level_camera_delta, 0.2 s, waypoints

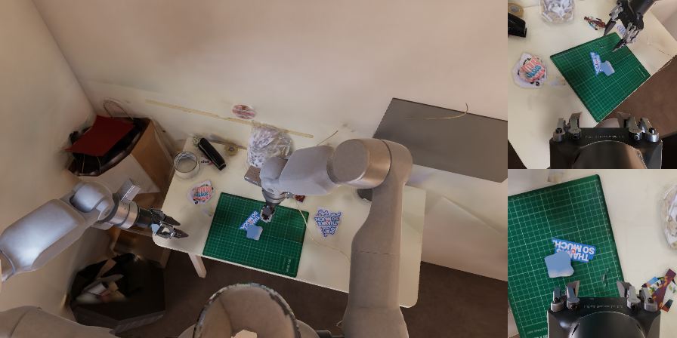R 65 1317 489, -2 100 2, 47 -1 88, 61. L -200 1229 405, 64 77 3, 53 -41 -74, 55. Camera 1362, 1 90 44, 100 -1 0

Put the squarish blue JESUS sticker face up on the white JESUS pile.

R480507476499490501501 L500500500500500500501
